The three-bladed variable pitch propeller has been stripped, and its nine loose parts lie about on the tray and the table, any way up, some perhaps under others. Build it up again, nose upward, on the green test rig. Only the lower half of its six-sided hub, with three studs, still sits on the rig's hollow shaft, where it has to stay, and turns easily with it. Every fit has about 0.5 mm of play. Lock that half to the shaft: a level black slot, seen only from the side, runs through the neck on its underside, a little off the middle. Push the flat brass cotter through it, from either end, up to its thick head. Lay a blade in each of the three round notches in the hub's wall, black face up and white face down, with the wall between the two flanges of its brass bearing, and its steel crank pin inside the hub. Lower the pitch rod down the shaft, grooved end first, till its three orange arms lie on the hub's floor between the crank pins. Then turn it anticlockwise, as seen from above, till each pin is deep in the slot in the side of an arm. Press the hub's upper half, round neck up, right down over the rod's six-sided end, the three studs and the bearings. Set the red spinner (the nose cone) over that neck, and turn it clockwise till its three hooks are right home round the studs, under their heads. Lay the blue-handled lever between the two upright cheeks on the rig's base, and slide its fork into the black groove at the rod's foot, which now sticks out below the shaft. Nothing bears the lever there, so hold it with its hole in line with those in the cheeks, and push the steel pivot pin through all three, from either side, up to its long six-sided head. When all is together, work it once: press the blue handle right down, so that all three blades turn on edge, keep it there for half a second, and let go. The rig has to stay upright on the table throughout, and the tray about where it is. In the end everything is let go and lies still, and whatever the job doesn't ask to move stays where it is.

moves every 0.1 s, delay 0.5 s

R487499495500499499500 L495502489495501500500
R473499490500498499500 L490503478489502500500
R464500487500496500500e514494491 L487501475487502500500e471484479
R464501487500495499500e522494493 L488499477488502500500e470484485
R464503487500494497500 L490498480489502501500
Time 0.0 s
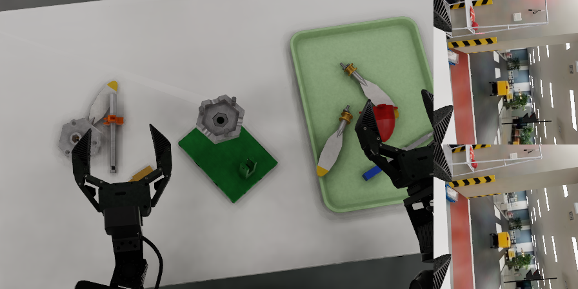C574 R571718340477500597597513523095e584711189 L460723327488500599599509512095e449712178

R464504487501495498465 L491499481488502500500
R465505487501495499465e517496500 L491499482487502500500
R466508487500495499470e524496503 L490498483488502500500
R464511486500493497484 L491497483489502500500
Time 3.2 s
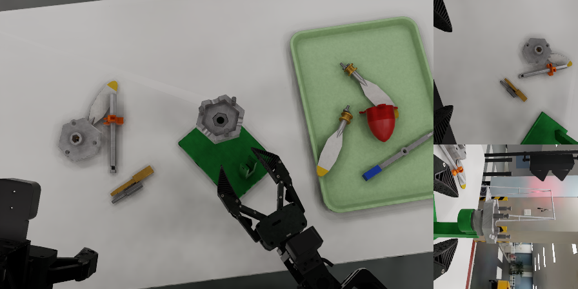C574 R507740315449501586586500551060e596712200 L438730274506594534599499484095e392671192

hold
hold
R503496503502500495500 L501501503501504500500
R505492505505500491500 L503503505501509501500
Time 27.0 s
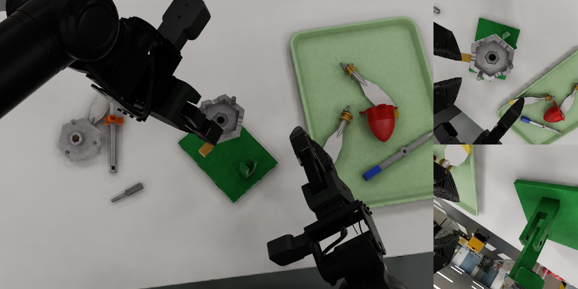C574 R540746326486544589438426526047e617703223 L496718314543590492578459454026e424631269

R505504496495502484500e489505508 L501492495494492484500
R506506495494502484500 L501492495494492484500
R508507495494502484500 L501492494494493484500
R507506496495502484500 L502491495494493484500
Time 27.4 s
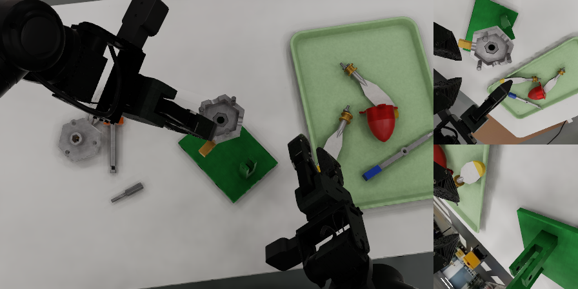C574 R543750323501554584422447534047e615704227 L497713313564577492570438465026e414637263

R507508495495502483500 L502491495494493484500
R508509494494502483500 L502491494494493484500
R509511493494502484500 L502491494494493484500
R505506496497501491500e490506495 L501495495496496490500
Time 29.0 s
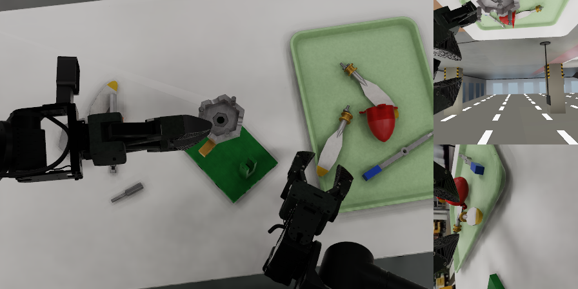C574 R551757317536558573411499545047e604709231 L499699311598509515509400501026e397657242

Re497503493 L501499498
L501499498
L501499498
L501500498
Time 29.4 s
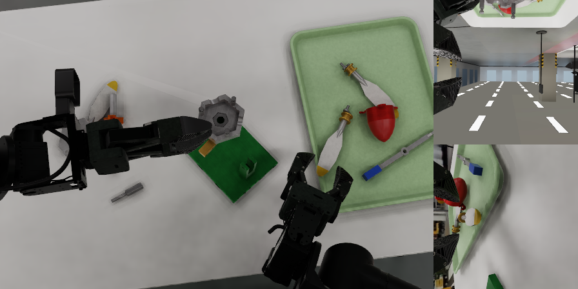C574 R552757317537558573411499545047e603710229 L499697310598502518501400504026e396658240

L500500498
hold
hold
hold
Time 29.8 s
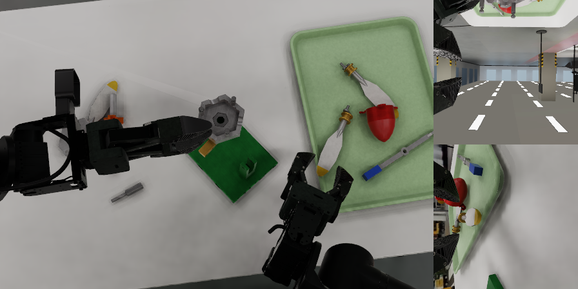C574 R552757317537558573411499545047e603710228 L499696310598502518501400504026e396658240

hold
R503506505503500503490
R505510509506500505490
R508510505504501502492
R507509503502501501500
R505507505502501502500
R506507505
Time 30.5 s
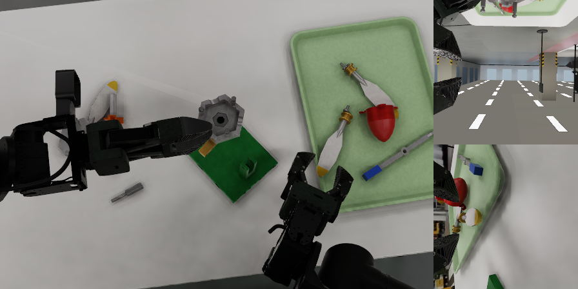C574 R551757318534557575411496545045e603710227 L499696310598501518501400504026e396658240

R504504503
R503504503e498501496
R503504505e497502497
R504505505
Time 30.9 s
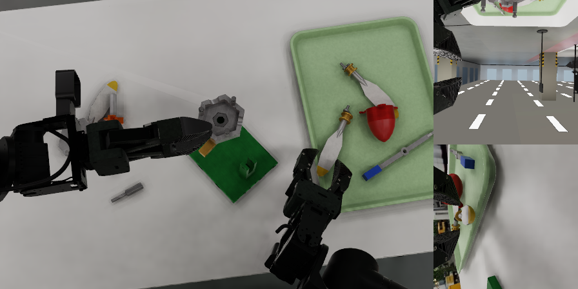C574 R553761321533555577411490545037e603710226 L499696310598501518501400504026e396658240

R503505505
R502503503501500500481
R501500502501500501481
R501500501500500500486
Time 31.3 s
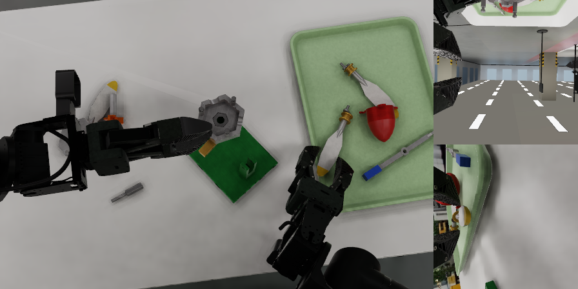C574 R554762322533554577411490545037e602711225 L499696310598501518501400504026e396658240

R502501500500500500489
R501501500500500500489
R501500500500501500489
hold
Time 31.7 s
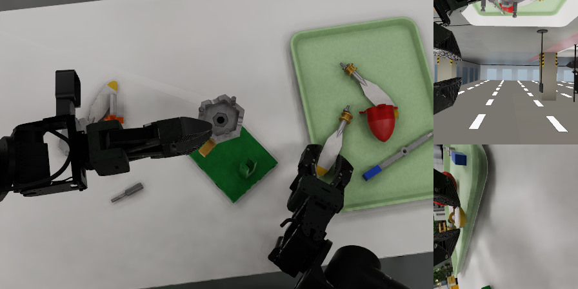C574 R554764324533554578411489545030e602711225 L499696310598501518501400504026e396658240

hold
hold
hold
hold
hold
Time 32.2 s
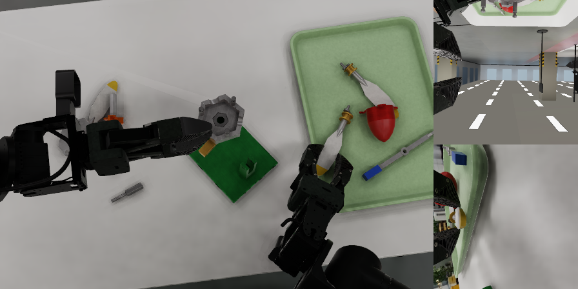C574 R555764324533554577412489545030e602711225 L499696310598501518501400504026e396658239

R500489500 L488493503
R500478500 L476486505
R497467503502498504490 L464478514501497501500
R494463503504497507490 L459473518501494501500
R490463502505497510490 L477481524502492501500
R486466499504496512490 L498492527501491501500
R487471499504496510490 L508496521500493500500
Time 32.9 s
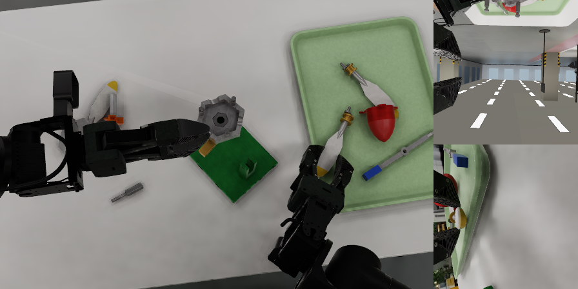C574 R555761323533555576412490546030e603710225 L495694309599501517501400505026e395657238

R488473500504497510490 L518503515500494500500
R487475499504497511490 L528510513500493500500
R487475500505497511490 L532513509500494500500
R487477499504496511490 L532513507500495500500
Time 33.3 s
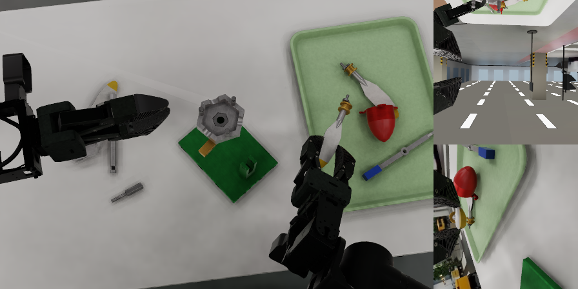C574 R550747323522555580412475541030e608708225 L485687318596502527501400504026e393654236

R486477499504496511490 L533513508500495500500e508518506
R488477500504497511490e503499491 L532513507500496500500e509519507
R484474499505496513490 L518506504
R481470499506496516490 L506501501
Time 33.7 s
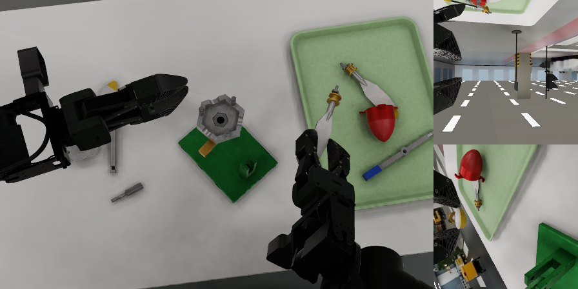C574 R545737323510553584415460535030e611706224 L494690325593502537501400503026e395656237

R480468498506495517490
R480469498506495516490
R489481499503497509490
R488481499503497509490
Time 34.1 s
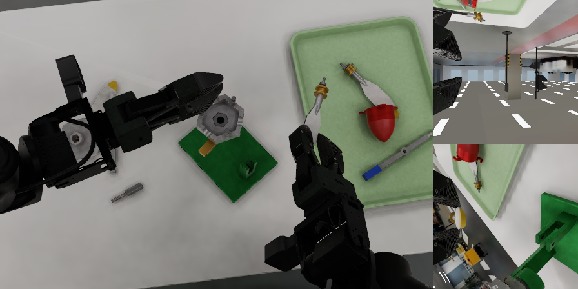C574 R538727323496549587422444528030e613706221 L505694328591502542501400504026e397661239

R482473500505496513490
R487479499504497510490
R486479498504497509490
R482475499504497511490
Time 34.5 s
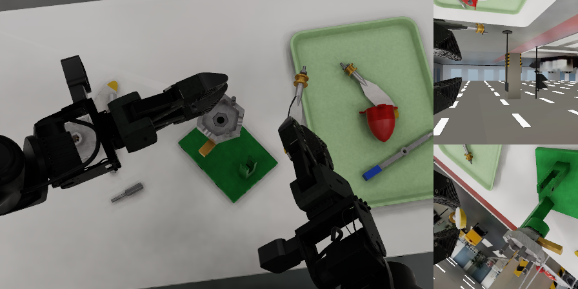C574 R531717322481542589434428519030e614705219 L505694328591502542501400503026e397662239

R482476499504497511490
R485479499503497509490
R488482499502498506490
R490483499502499505490e490505499
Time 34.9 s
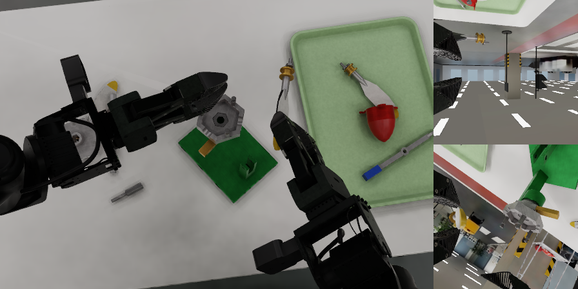C574 R525709322471534590443419513030e613706218 L505694328591502542501400503026e397662239

R491485499502499505490e491505498
R493488500502499504490
R494491500502499503490
R495491499
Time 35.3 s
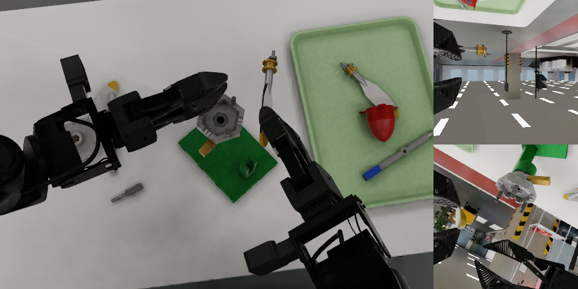C574 R518701321463526589455411508030e610707218 L505694328591502542501400503026e397662239

R495492499501499502490
R495491500501499503490
R495491500
R497493499
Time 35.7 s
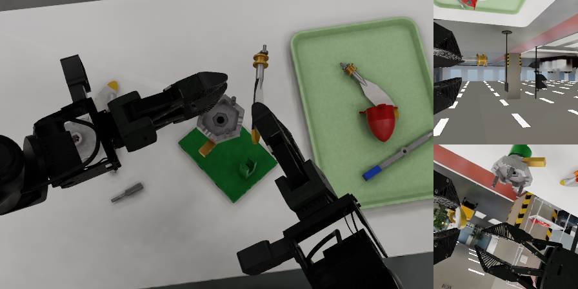C574 R516697321461523589459409506030e608709218 L505694328591502542501400503026e397662239

R498495499
R499497499
R499497500
R499497500
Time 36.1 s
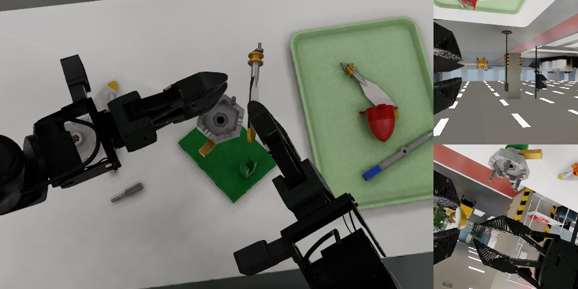C574 R514695321460522589462408505030e607709218 L505694328591502542501400503026e397662239

R499497500
R500498499
R500498499
hold
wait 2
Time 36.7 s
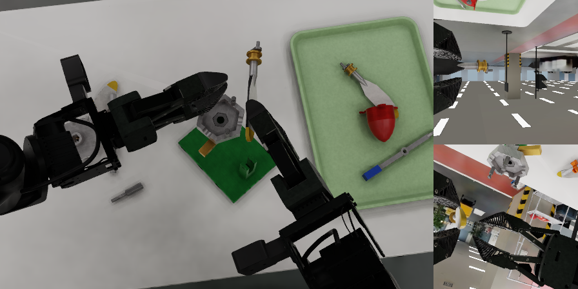C574 R513694321460521589462408505030e606710218 L505694328591502542501400503026e397662239

L507501505499499498500
L513502509499499497500
L513502508499500496500
L509501508
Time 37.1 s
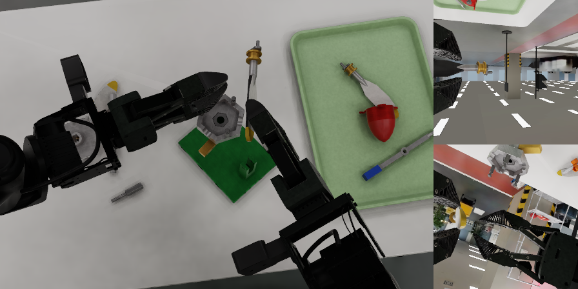C574 R513694321460521589462407504030e606710218 L505694328591502542501400503026e398662240

L508501506
L508500504
L505500503
L504500503
L505499504
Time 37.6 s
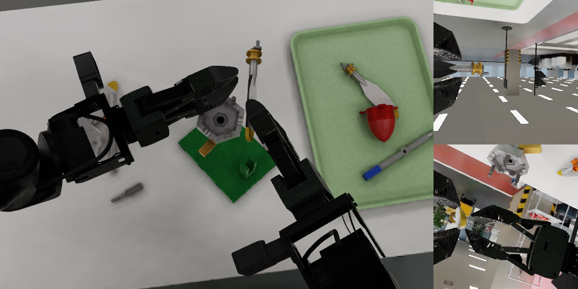C574 R513694321459521589462407504030e606710218 L509695331590499543497400504026e400664243

L506499503
L505499503
L502499502500499499474
L500499501500499499474
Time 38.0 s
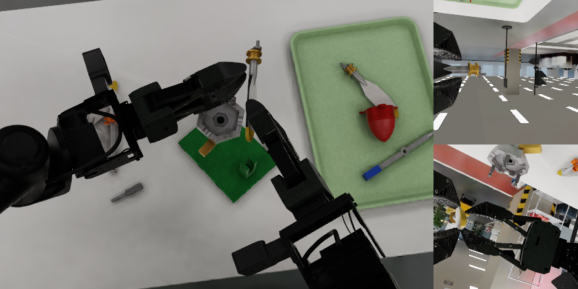C574 R513694321459521589462407504030e606710218 L512695333590499543497400504026e402665245

L500499499500500499482
L501499499500501500489
L500500499500500500489
L500500499500500500489
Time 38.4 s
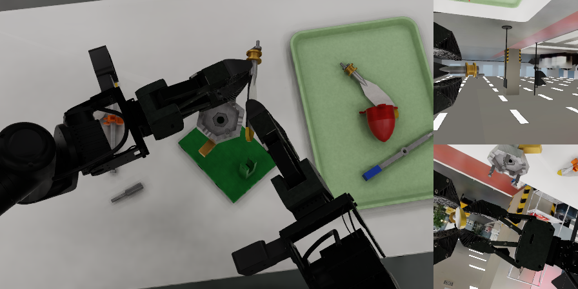C574 R513694321459521589462407504030e606710218 L514695334590499543497400504018e403665246

hold
hold
hold
hold
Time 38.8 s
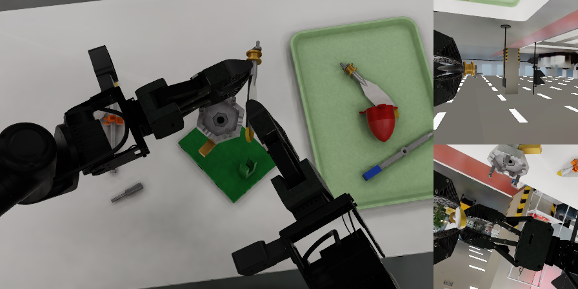C574 R513694320460521589462408504030e606710218 L514695334590499544497400504012e403666246

R500500501501500500514
R500500501501500500514
R500501500500500500511
R500501500500500500505
hold
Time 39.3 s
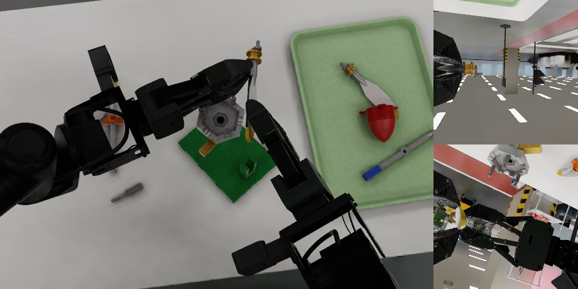C574 R513694320460521589462408504030e606710218 L514695334590498544497400504012e403666246

hold
hold
hold
R504499492
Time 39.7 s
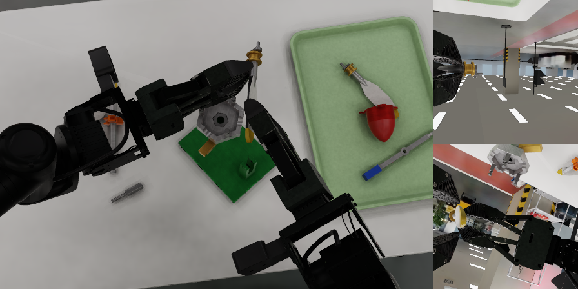C574 R513693321459520589462407503042e606710218 L514695334590499543497400504012e403666246

R507497485
R506497484
R503499491
R502499492
R503497492
R503498491
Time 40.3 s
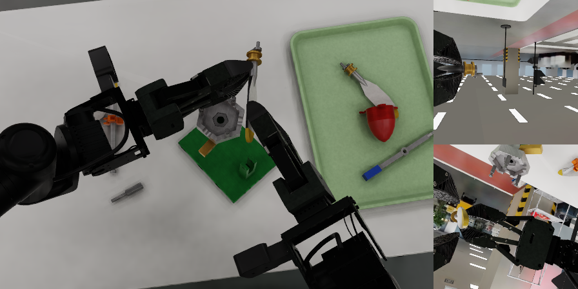C574 R515693318459519589462407503043e608709217 L514695334590499544497400504012e403666246

R503498493
R502499493
R503498493
R503498493
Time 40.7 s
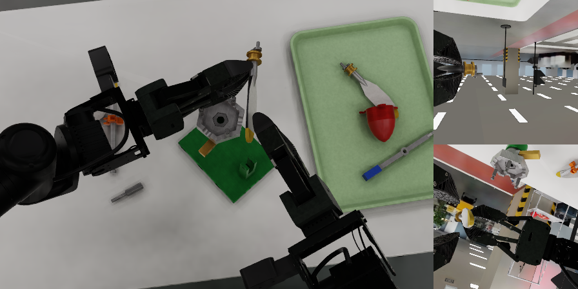C574 R516692314459520589462407503043e610708214 L514695334590499544497400504012e403666246

R501498496
hold
hold
hold
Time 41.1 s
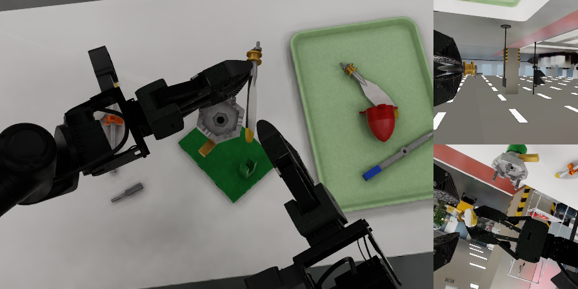C574 R517692312459520589462407503043e612707212 L514695334590499544497400504012e403666246

R500503506503499498500 L493498498502501504490
R501506513508499496500 L485496496504503509490
R502509519512499493500 L478492496507504513490
R502510520513499492500 L476491496508504516490
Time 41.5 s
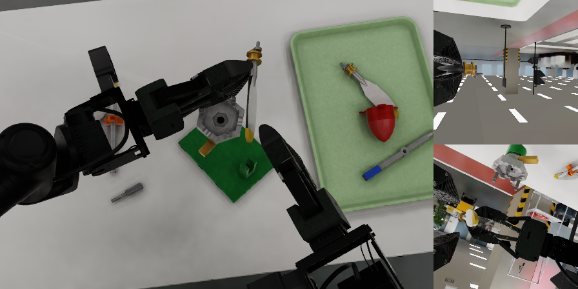C574 R518691311459520589462407503043e613706211 L514695334590499544497400504012e402664246

R503510519514499492500 L477491496508504517490
R503509518515499492500 L479490496509505516490
R502510519514499491500 L480491496509505516490
R502510519514499492500 L480492496509505517490
R502509522515499492500 L482492496509505517490
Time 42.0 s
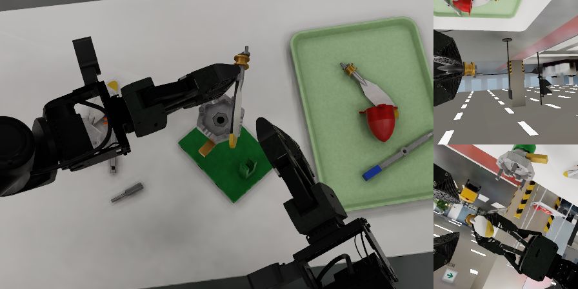C574 R517694316458509590456411488043e614705213 L506695331591513539516401497012e399659243

R502512524514499492500 L482492496509505516490
R502507517508500495500 L483493495508505516490
R502502507 L483494495508504517490
R501498502 L484495495509505517490e497493496
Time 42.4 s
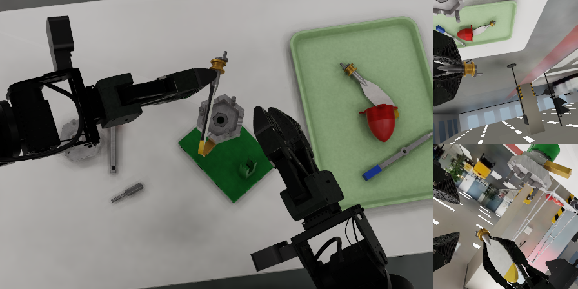C574 R517697323456493589448421468043e614705216 L498693329588532535539410484012e396652240

R501498501 L484496494509505516490e498494496
R501498501 L485499493509505516490
R501498501 L486503491508505517490
R501498501 L492506491508505517490
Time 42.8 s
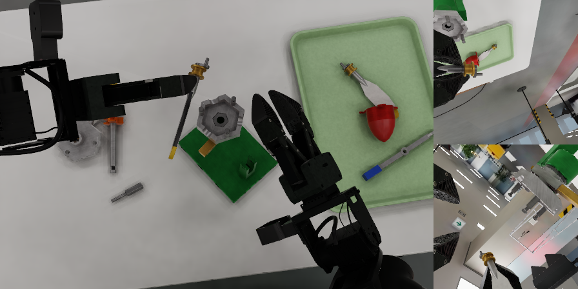C574 R517701329454485588443429458043e613706219 L490692326580550533559425471012e394646239

R500499501 L497510491509505517490
L503513490508506517490
L508515490507506516490
L510515493508506516490
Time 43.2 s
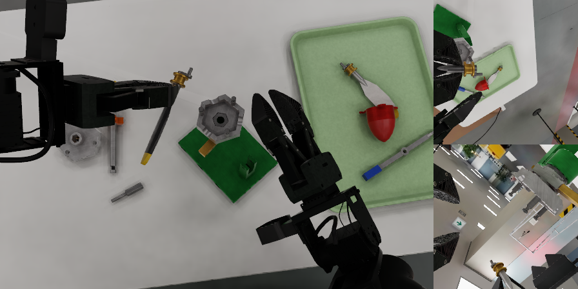C574 R517700329454485588443429458043e613706219 L484693323567566535574446459012e393643238

L511516494508506517490
L513516494508506517490
L514517493508506517490
L514518494507505517490
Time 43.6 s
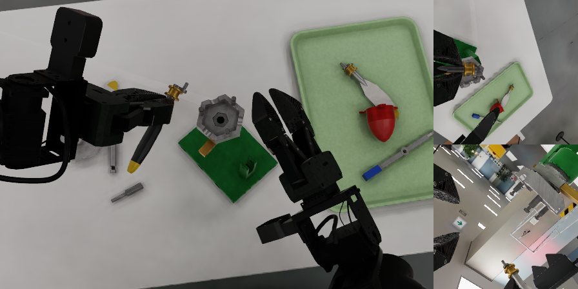C574 R517700329454485588443429458043e613706219 L483699320551577539581471449012e395641240

L514518495507505516490
L510512496504504509490e514506516
L507511496503503507490e512508513
L505512499504502509490
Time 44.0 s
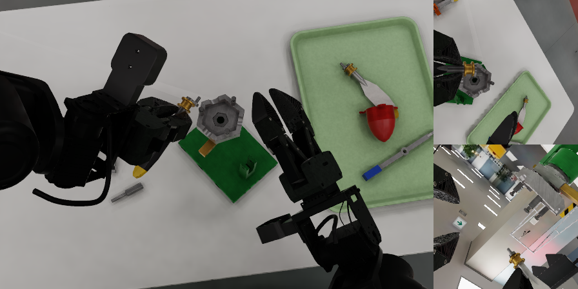C574 R517700329454485588443429458043e612706219 L487706319533583545581499442012e400640248

L508513497503503508490
L504509497501502505490
L501507499
L500508500500500501490
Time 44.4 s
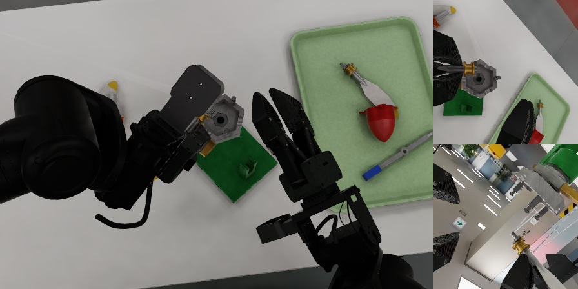C574 R517700329454485588443429458043e612706219 L491711317522584549577516438012e406641255

L500509500501500502490
L500508500
L501508499
L500508499500501501490
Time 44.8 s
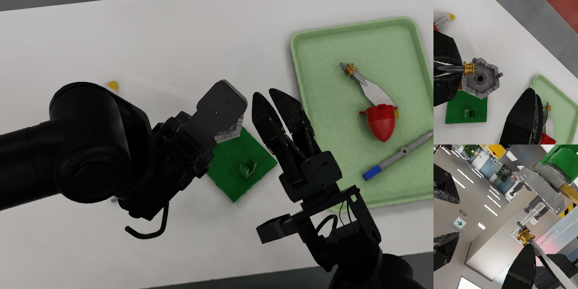C574 R517700329454485588443429458043e612706219 L493715317516584552573525437012e410642260

L501506499
L501503499
hold
hold
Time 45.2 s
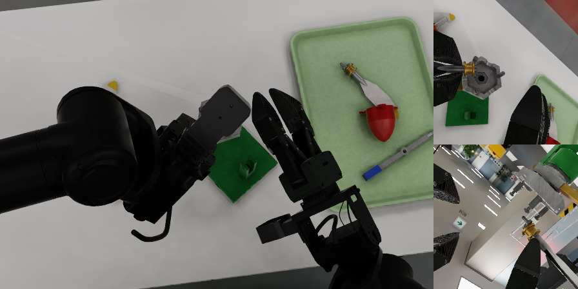C574 R517700329454485588443429458043e612706219 L493718317514584553573527437012e411643260

hold
L500507499501500501490
L500512499502500501490
L501510497
